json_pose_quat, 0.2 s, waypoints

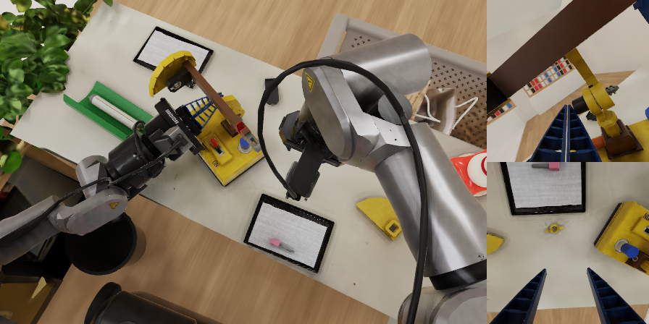R 462 -190 131, -1 4 -100, 5 100 4, 55. L 509 3 123, 83 -52 18, -38 -78 -50, 1. Camera 228 -157 758, 27 10 -96, 35 -94 0
{"right": {"position": [0.462, -0.190, 0.131], "rotation": [0.006, -0.025, -0.999, -0.022], "gripper": 0.055}, "left": {"position": [0.509, 0.003, 0.123], "rotation": [0.010, 0.548, -0.332, 0.767], "gripper": 0.001}}

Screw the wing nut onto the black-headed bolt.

{"right": {"position": [0.432, -0.206, 0.077], "rotation": [0.024, 0.056, -0.998, -0.006], "gripper": 0.056}, "left": {"position": [0.509, 0.003, 0.122], "rotation": [0.010, 0.548, -0.333, 0.767], "gripper": 0.002}}
